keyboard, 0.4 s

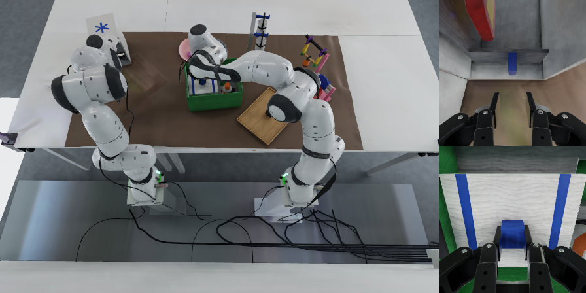R -83 1071 785, -1 100 1, 99 1 12, 27. L -580 1098 937, -15 88 46, 95 -1 32, 34. Camera 1193, 1 93 36, 100 -1 0

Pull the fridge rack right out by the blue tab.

R> x27 L> x1
